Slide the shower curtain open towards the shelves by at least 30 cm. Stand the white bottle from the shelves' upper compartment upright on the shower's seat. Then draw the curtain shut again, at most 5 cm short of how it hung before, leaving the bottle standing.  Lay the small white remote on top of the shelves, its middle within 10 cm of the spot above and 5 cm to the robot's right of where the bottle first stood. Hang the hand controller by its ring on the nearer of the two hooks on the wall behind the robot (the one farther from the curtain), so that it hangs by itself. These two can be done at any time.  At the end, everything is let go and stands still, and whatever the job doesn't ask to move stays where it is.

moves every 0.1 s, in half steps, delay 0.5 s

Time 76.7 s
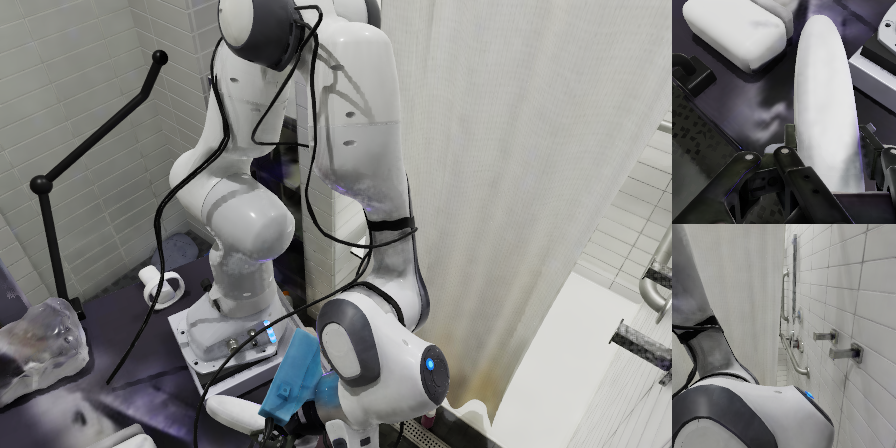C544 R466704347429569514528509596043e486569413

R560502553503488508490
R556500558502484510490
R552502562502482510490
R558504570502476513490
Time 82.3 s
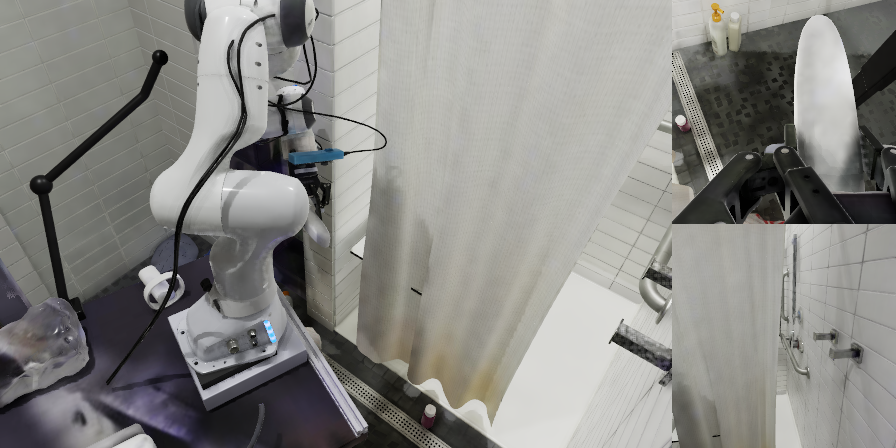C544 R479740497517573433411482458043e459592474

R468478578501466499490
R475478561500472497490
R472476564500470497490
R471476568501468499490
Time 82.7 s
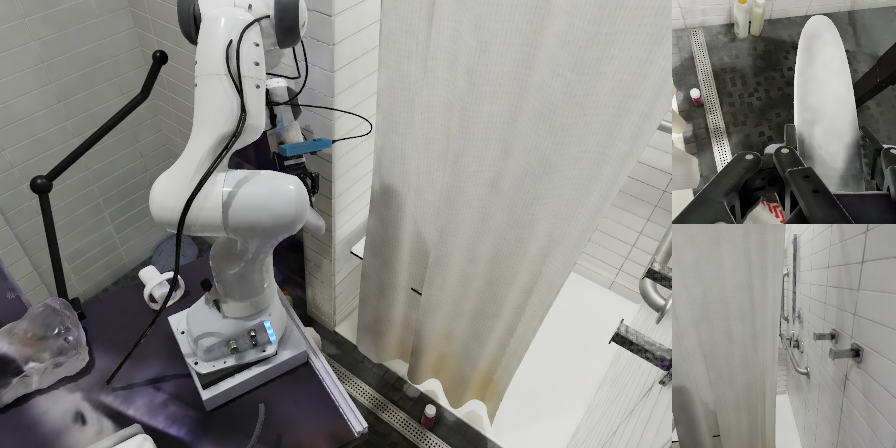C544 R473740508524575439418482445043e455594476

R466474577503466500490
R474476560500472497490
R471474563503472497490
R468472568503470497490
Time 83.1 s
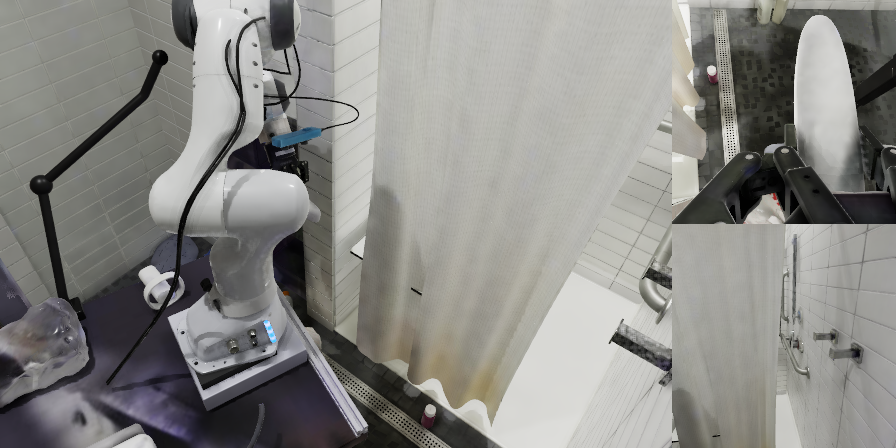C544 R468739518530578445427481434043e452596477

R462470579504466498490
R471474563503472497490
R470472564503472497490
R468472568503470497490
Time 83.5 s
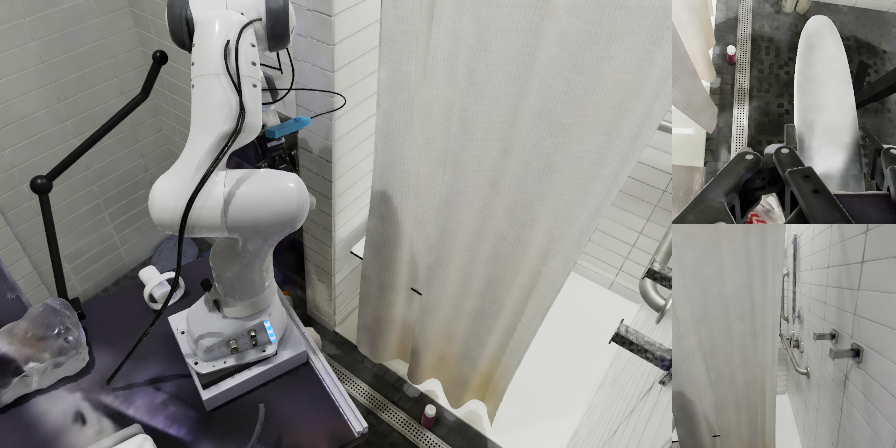C544 R463738528534581452438481424043e450597478

R462468579504466498490
R471472560503472497490
R468470563504472498490
R466468568504468498490
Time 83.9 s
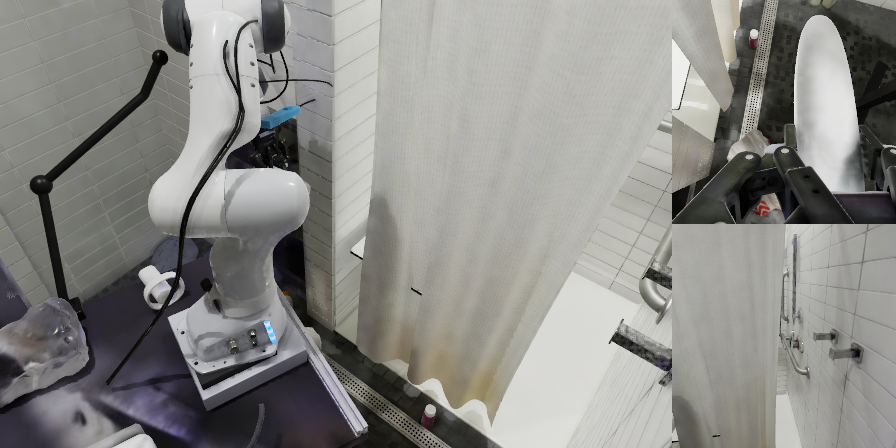C544 R457736538538583459449482416043e447598479

R461464580506466500490
R457462587508462500490
R456460592510462501490
R457462590510462501490
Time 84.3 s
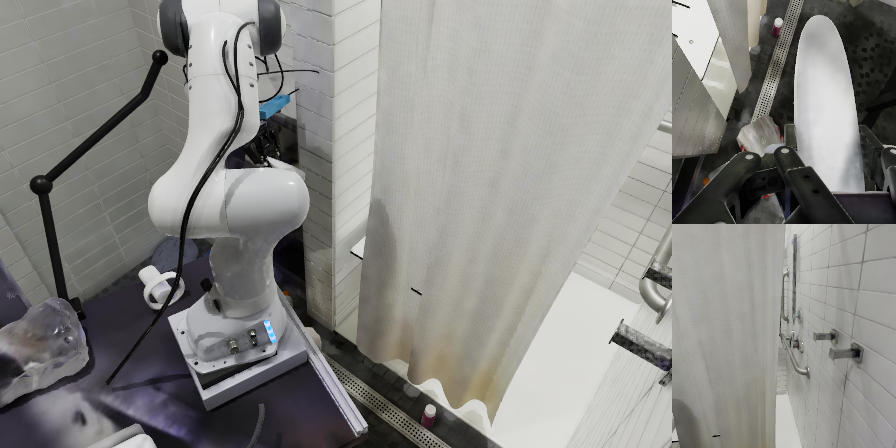C544 R452734547541585467461483409043e445600479

R458460592510460501490
R460458593510460501490
R462458587510462498490
R465456590510460498490
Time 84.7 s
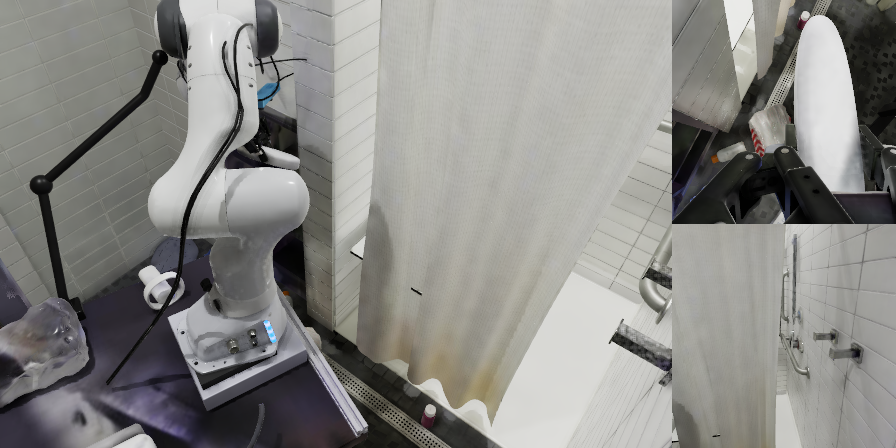C544 R446730558542587476477485404043e444601480

R468454592511458497490
R472456588511462497490
R484454590511462497490
R491454594512460495490
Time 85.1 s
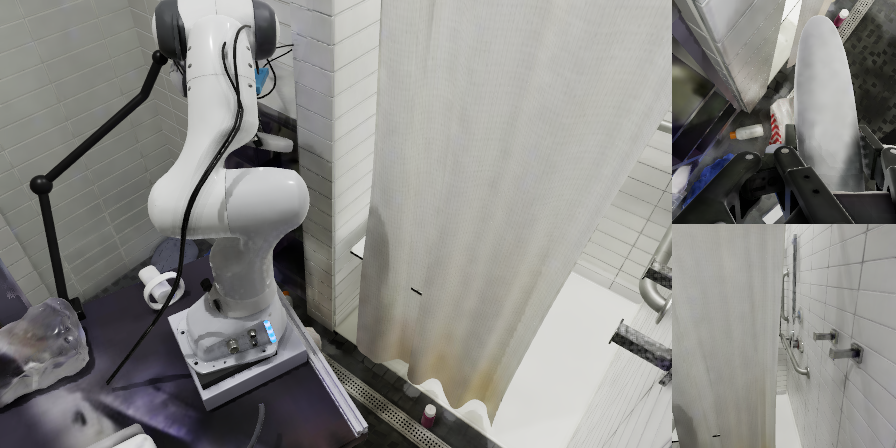C544 R441726570542590488495489401043e442603481

R495454592511462494490
R508456593511464494490
R519458595511464494490
R527458599511462494490
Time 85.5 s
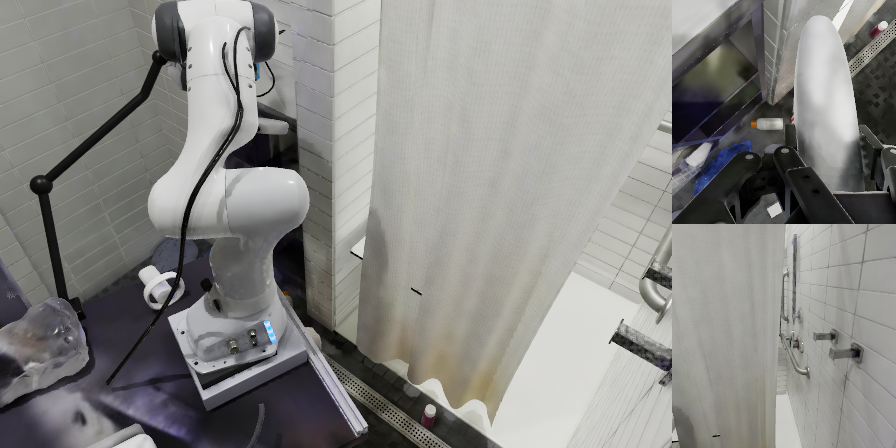C544 R437721582542591500514494401043e442604482

R521468575508472494490
R525470574508474494490
R527472578509472492490
R532470587511468491490
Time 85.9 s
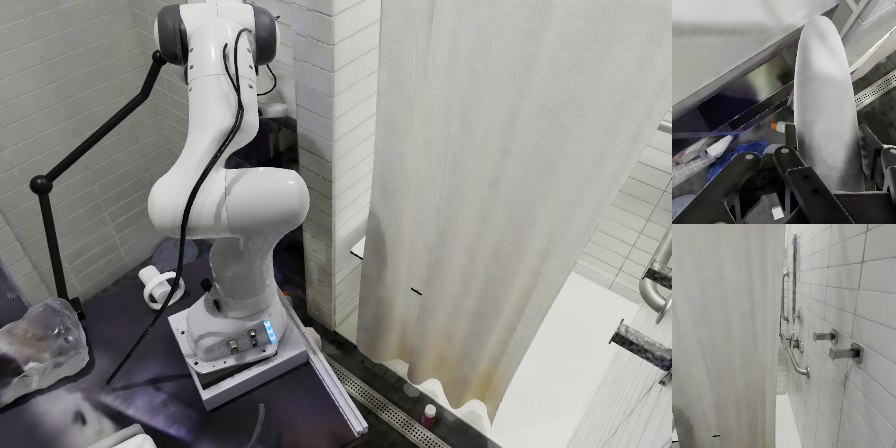C544 R438715595541590512531498405043e442606483

R527474572509476492490
R532480575508476491490
R534484579509474490490
R537486584511474488490
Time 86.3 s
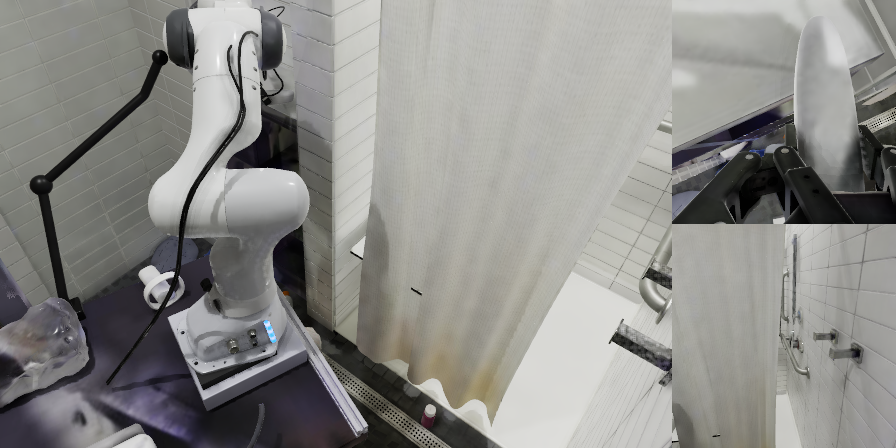C544 R443712605540589521544501410043e445609485

R531490573511478488490
R525500565509482487490
R516506557508484485490
R507508552508484485490
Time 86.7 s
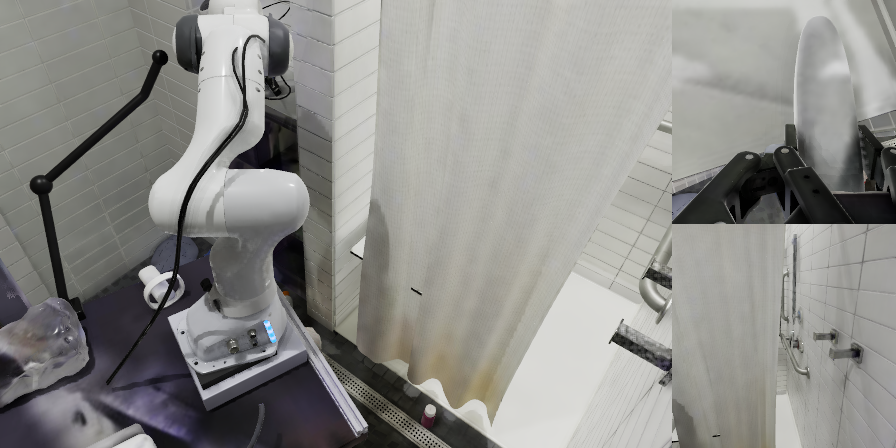C544 R450710615539588528555503416043e448614487

R503508548508486485490
R502502542506488487490
R499496537508490488490
R498492536508492488490
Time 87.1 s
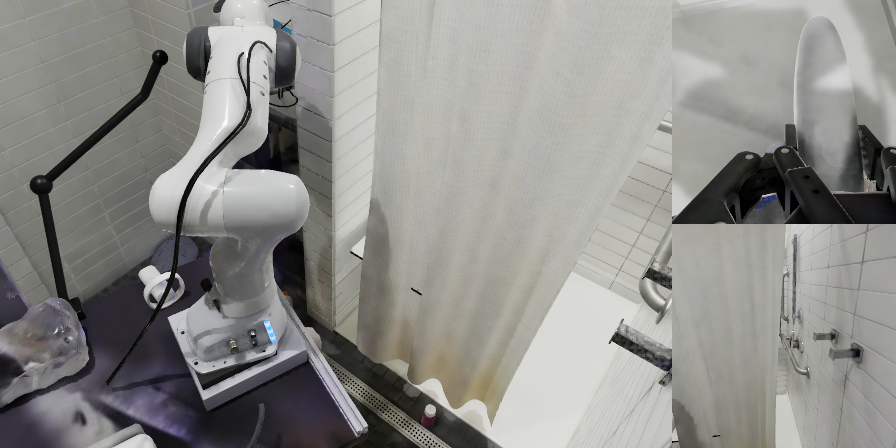C544 R456711623539586534563503422043e451621489

R495490533507492490490
R495490530507492490490
R495490530507492490490
R493486526507494490490
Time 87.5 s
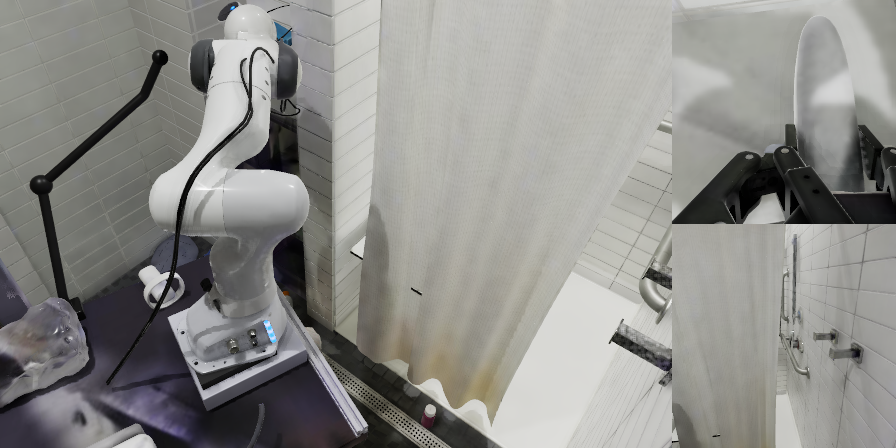C544 R459715627540584537567501425043e451628491

R488484522505494491490
R485480519505494491490
R484478515505496491490
R482478514505496491490
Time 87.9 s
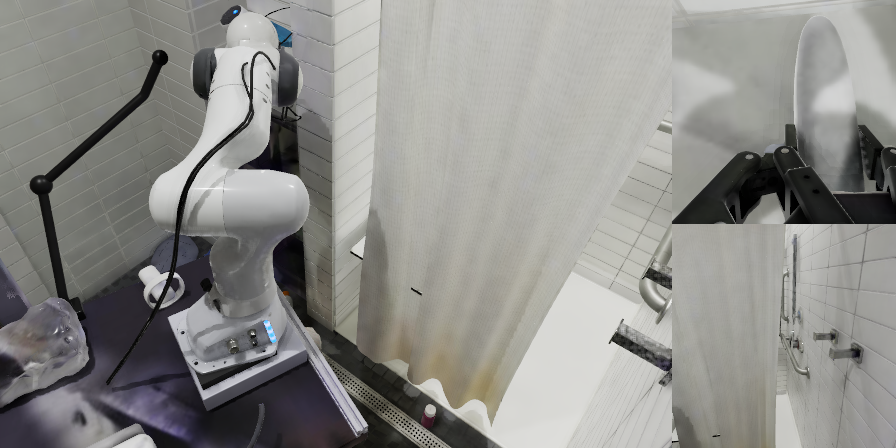C544 R461717630540583539568501427043e451632492

R482478514504496493490
R484482509504496493490
R489488506
R497494500
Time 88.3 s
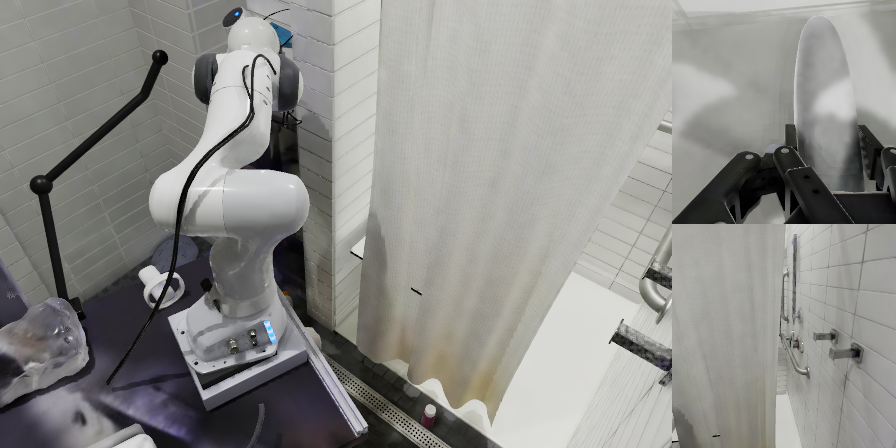C544 R462718631541582540569501428043e451635492

R503498500
R507500498
R505500497
R503502497
